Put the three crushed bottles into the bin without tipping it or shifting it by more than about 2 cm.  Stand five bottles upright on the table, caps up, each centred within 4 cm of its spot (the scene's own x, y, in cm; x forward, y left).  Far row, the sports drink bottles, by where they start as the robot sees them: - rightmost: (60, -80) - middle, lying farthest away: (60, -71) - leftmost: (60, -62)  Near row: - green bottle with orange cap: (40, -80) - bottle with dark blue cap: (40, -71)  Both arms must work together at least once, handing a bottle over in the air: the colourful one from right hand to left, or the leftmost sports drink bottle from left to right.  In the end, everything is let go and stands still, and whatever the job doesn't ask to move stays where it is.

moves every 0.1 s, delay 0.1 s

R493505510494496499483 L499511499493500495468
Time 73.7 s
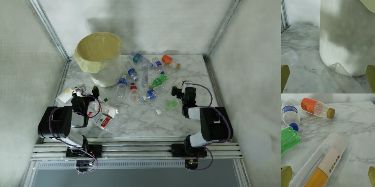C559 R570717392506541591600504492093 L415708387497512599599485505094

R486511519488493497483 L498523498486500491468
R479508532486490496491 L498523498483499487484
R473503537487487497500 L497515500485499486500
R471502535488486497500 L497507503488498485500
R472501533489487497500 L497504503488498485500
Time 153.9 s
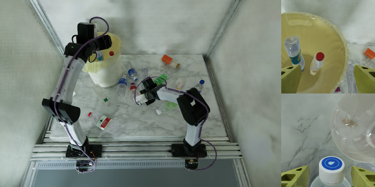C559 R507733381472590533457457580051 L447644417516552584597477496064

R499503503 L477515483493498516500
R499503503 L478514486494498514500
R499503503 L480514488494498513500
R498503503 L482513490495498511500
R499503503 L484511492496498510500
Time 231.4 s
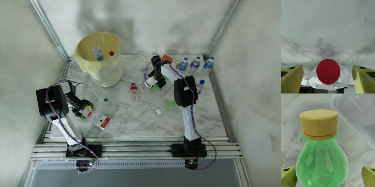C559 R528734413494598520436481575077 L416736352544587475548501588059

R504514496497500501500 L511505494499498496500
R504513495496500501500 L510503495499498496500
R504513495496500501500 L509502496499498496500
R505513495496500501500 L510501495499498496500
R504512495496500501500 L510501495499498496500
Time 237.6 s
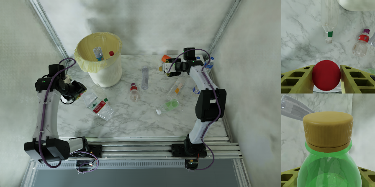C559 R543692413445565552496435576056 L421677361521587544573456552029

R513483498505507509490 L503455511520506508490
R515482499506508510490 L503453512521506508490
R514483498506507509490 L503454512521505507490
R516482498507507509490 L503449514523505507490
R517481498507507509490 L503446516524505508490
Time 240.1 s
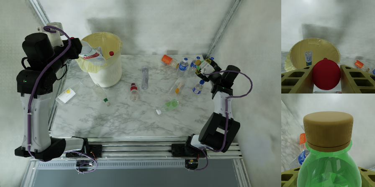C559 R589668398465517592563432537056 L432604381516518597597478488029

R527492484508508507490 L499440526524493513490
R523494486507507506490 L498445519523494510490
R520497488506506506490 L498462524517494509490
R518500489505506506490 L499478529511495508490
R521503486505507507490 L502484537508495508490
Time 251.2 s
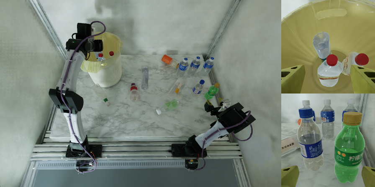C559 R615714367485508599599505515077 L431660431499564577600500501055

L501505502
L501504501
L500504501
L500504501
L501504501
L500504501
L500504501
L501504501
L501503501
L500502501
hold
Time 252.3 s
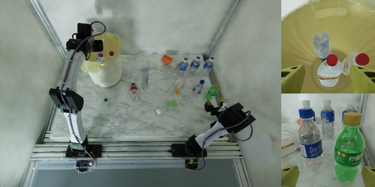C559 R615714367485508599599505515077 L432661431499565576600500501055

hold
hold
L500498499
L500498499
L500498499
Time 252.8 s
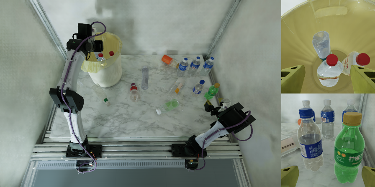C559 R615714367485508599599505515077 L432661431499565576600500501055

hold
L500498499
hold
hold
hold
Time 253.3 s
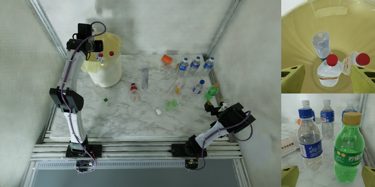C559 R615714367485508599599505515077 L432661431499565576600500501055

hold
hold
hold
hold
hold
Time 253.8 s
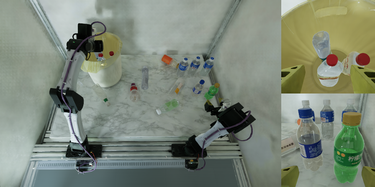C559 R615714367485508599599505514077 L432661431499565576600500501055

done
